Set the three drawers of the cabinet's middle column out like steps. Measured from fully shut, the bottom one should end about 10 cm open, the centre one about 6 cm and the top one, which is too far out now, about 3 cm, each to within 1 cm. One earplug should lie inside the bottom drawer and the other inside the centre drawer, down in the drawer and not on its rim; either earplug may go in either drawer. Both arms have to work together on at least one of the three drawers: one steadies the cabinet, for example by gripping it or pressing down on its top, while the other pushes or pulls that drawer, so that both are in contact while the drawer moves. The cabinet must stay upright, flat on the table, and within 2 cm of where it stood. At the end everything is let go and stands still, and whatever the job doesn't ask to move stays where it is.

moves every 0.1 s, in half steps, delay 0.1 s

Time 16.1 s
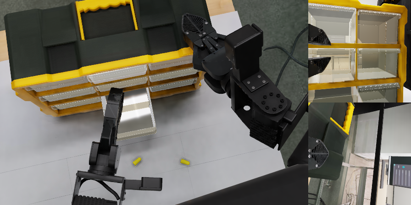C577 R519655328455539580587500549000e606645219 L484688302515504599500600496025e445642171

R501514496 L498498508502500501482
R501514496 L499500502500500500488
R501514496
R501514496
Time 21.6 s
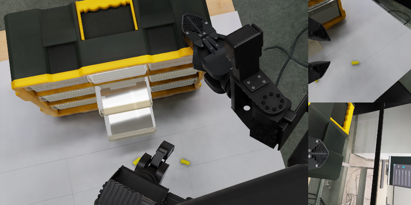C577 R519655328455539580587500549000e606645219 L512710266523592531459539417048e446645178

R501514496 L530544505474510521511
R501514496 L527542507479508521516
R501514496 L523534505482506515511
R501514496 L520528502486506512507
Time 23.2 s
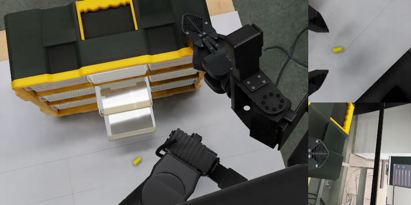C577 R519655328455539580587500549000e606645219 L521726265500600500446500416075e461653204

R501514496 Le493500508
R501514496
R501514496
R501514496
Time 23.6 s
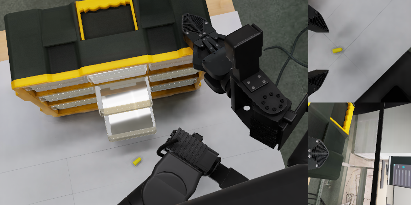C577 R519655328455539580587500549000e606645219 L521726265500600500445500416075e461653205

R501514496
R501514496
R501514496 L507514498500500500471
R501514496 L514528496500500500471
R501514496 L517542493498500499468
R501514496 L513552494498500499483
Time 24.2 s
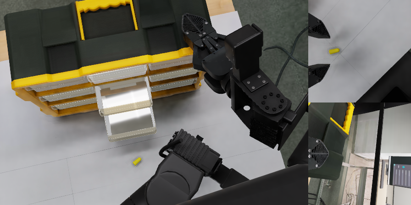C577 R519655328455539580587500549000e606645219 L523731266500600501445501416046e462653206

R501514496 L506540494500500500491e498498518
R501514496 L502522494e490498520
R501514496 L499506504501502503470
R501514496 L499502502500500500470
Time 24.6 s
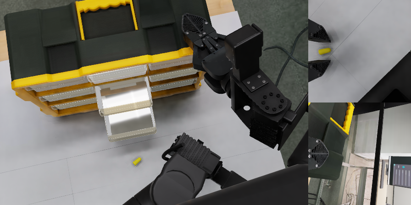C577 R519655328455539580587500549000e606645219 L524736264500600500445500416029e462653208

R501514496 L502500501500500500479
R501514496 L502500501500500500495
R501514496
R501514496
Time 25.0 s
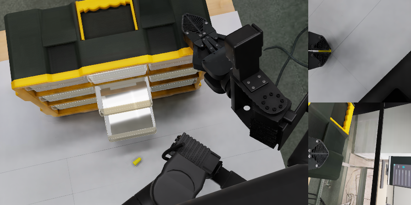C577 R519655328455539580587500549000e606645219 L524737264500600500445500416005e462652208

R501514496
R501514496
R501514496 L495454503502504501500
R501514496 L490408505504510501500
R501514496 L484390518510522503500
R501514496 L475394519515530507500
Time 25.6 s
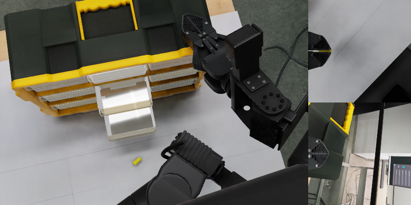C577 R519655328455539580587500549000e606645219 L522722265498600502439500421005e457652210

R501514496 L470396522516532509500
R501514496 L471396520514534509500e444482545
R501514496 L469394524515534507500e412450611
R501514496 L467394523516534509500
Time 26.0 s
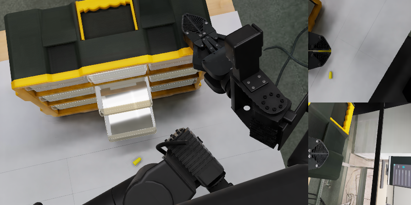C577 R519655328455539580587500549000e606645219 L516701268495599511422503437005e445645222

R501514496 L458396533519536512500
R501514496 L451400537520538515500
R501514496 L448432544515530511500
R501514496 L449460549510524507500
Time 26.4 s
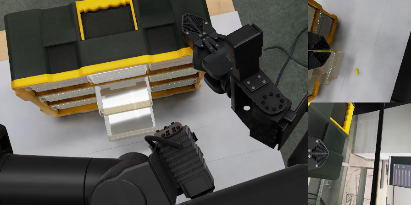C577 R519655328455539580587500549000e606645219 L508683274492597524409503458005e429626247

R501514496 L456478540507516504500
R501514496 L457490543507512504500e458444512
R501514496 L453500548507512504500e457440509
R501514496 L445502554506512506500
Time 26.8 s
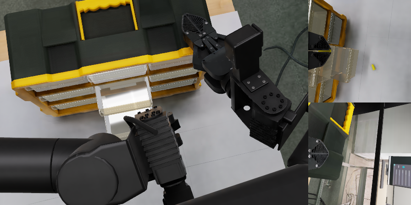C577 R519655328455539580587500549000e606645219 L500681284493595530405503468005e420616249

R501514496 L462502534504508506500
R501514496 L470502528503506503500
R501514496 L473504525504508501500
R501514496 L468502528503506503500
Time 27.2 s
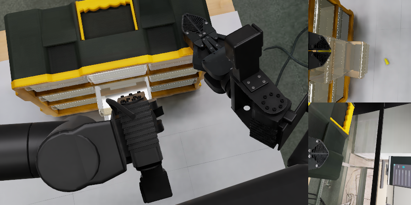C577 R519655328455539580587500549000e606645219 L493681290493594533403502474005e415609249

R501514496 L477502520e489476503
R501514496 L482502517501504503500e492478504
R501514496 L483500513
R501514496 L487502508
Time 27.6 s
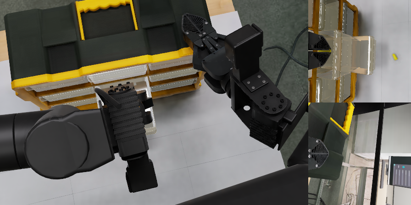C577 R519655328455539580587500549000e606645219 L489681294493594534403501477005e413605249

R501514496 L489502507501502503500
R501514496 L489502507
R501514496 L489502507
R501514496 L489502507500502500500
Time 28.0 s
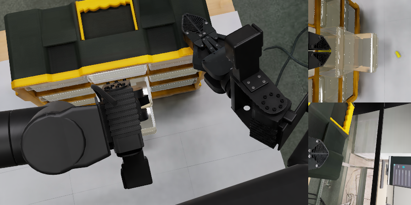C577 R519655328455539580587500549000e606645219 L488682296492593535402500478005e412604248

R501514496 L492502506
R501514496 L495500503
R501514496
R501514496
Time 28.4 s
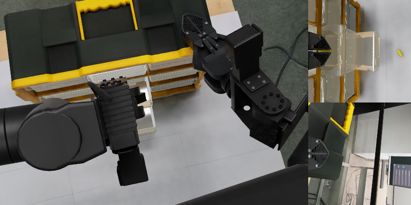C577 R519655328455539580587500549000e606645219 L487682296493593535402500479005e412604248

R501514496
R501514496
R501514496
R501514496
R501514496
R501514496 L497528510
R501514496 L494554519
R501514496 L493562517
R501514496 L496538507
R501514496 L498530506
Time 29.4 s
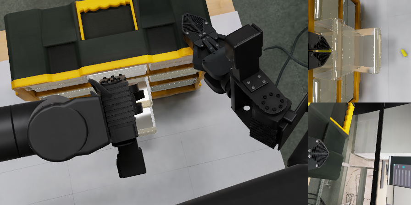C577 R519655328455539580587500549000e606645219 L486691300493593535402500479005e413606249

R501514496 L499530508
R501514496 L498532508
R501514496 L498526506
R501514496 L499522504
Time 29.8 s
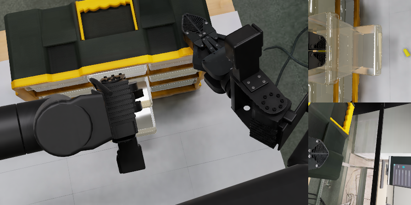C577 R519655328455539580587500549000e606645219 L485696302493593535402500479005e414608249

R501514496 L499518502500502500500
R501514496 L501514503
R501514496 L501512503
R501514496 L502512501
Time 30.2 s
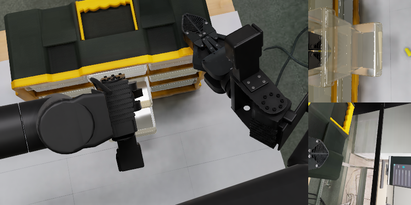C577 R519655328455539580587500549000e606645219 L485698303493593535402501479005e415608249

R501514496 L500514500
R501514496 L500514500
R501514496 L500508500
R501514496 L503504499499502502522
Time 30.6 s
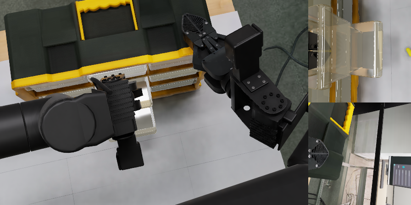C577 R519655328455539580587500549000e606645219 L485700303493593535402500479005e415609249

R501514496 L503504499500502500522e502510494
R501514496 L503502499500500500516e500510494
R501514496 L499502497500498500506
R501514496
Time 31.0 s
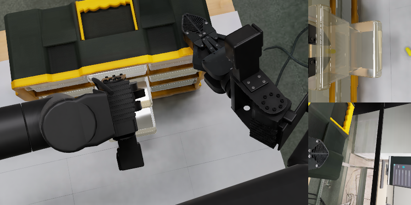C577 R519655328455539580587500549000e606645219 L485701303493593535402500480026e416610249

R501514496
R501514496
R501514496
R501514496
R501514496
R501514496
R501514496
R501514496
R501514496
R501514496
R501514496
R501514496 L502466488
R501514496 L506430475
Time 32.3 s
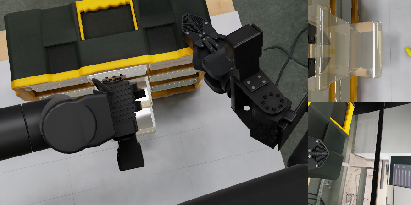C577 R519655328455539580587500549000e606645219 L485699301492593535402499480026e415609248

R501514496 L512414470
R501514496 L512418468
R501514496 L513454452497498497500
R501514496 L516488438491494495500
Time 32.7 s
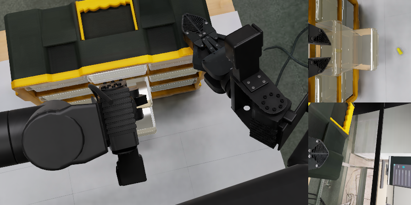C577 R519655328455539580587500549000e606645219 L487684294493594535402500479026e411607246

R501514496 L514506435489494496500e498526479
R501514496 L512514435489494496500e501530477
R501514496 L516518431489492494500
R501514496 L515520427489492496500
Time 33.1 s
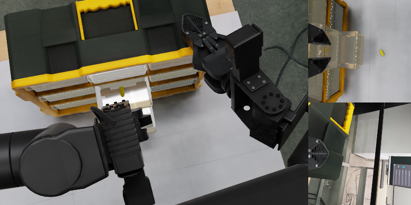C577 R519655328455539580587500549000e606645219 L489686281493596527404501473026e411611242

R501514496 L511514453492496498500
R501514496 L509524459490496497500
R501514496 L509538452489492496500
R501514496 L509538452489492496500
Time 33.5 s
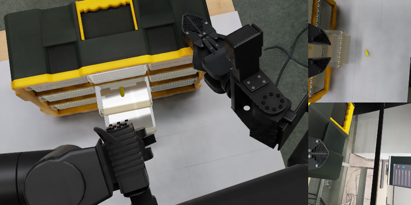C577 R519655328455539580587500549000e606645219 L491691271494598520405501469026e412615239

R501514496 L505550470489492496518
R501514496 L503564484489492496518
R501514496 L500562485489492496513
R501514496 L501562492490492497520
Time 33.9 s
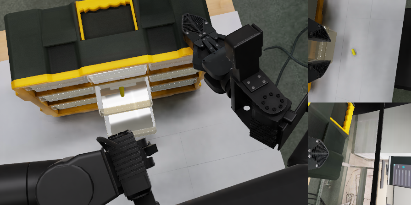C577 R519655328455539580587500549000e606645219 L492701267497599513407502464043e413619237

R501514496 L498570499489492496517
R501514496 L496570501488494498512
R501514496 L495546503494496500500
R501514496 L499536502494496498517
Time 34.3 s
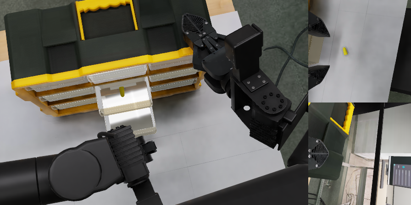C577 R519655328455539580587500549000e606645219 L491714267498600507409501459059e415622237

R501514496 L502538501494496498516
R501514496 L499536502496496499512
R501514496 L501528498494498498500
R501514496 L499522497
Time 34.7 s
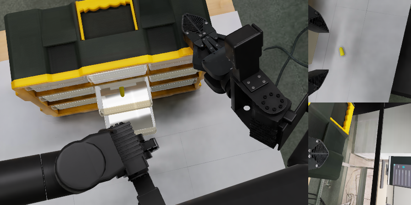C577 R519655328455539580587500549000e606645219 L491720267499600503410500457075e417624237

R501514496 L501518503498498499500
R501514496 L502516501
R501514496 L502512501496498499500
R501514496 L501512498
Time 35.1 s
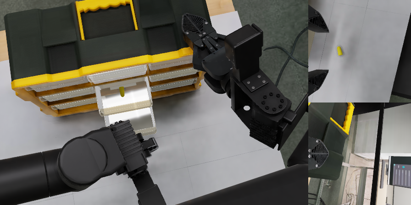C577 R519655328455539580587500549000e606645219 L491723267500600501410500456075e418625237

R501514496 L501510503
R501514496 L503510499
R501514496 L503510499
R501514496 L501508498
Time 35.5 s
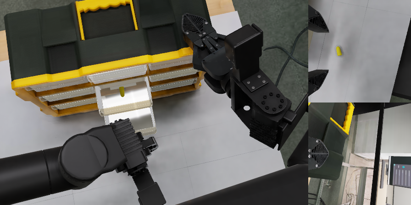C577 R519655328455539580587500549000e606645219 L491725268500600501410500455075e419625238

R501514496
R501514496
R501514496
R501514496
R501514496
R501514496
R501514496
R501514496 L505514491498498499475
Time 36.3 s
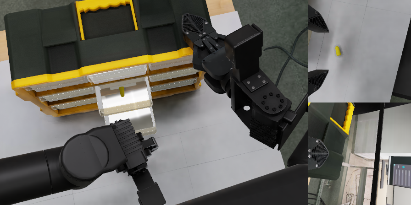C577 R519655328455539580587500549000e606645219 L491726268500600501410500456075e420626237

R501514496 L509528484498498499475
R501514496 L507542483500500500474
R501514496 L505550491500500500487
R501514496 L499538496499500502494
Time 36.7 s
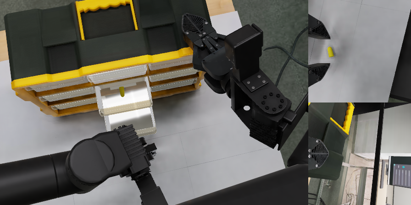C577 R519655328455539580587500549000e606645219 L493733265501600500411501455046e422628237

R501514496 L499522497
R501514496 L500508500500500500463
R501514496 L500502500500500500463
R501514496 L499500502500500500473
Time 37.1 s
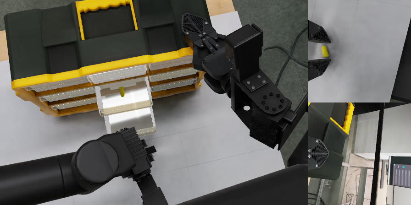C577 R519655328455539580587500549000e606645219 L493736265500600500410500455017e423629237

R501514496 L499500502500500500491
R501514496 L499500502500500500491
R501514496 L500500500500500500491
R501514496 L499458502504502501490
R501514496 L500416506506504502490
R501514496 L501402515516510503490
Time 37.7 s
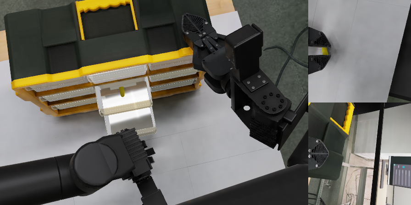C577 R519655328455539580587500549000e606645219 L493728264499600501410499457017e421628237

R501514496 L500406521525516506490e474482490
R501514496 L500414515525518508490e478486489
R501514496 L501416517523518507490
R501514496 L495434534523518507490
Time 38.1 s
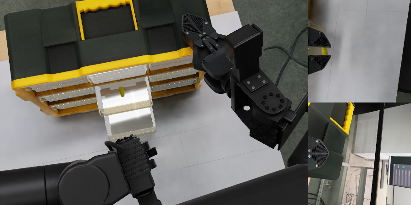C577 R519655328455539580587500549000e606645219 L493710269494598519405501468017e416623236

R501514496 L488452551521516507490
R501514496 L484478550515510505490
R501514496 L489494541510506503490
R501514496 L488504530506504502490
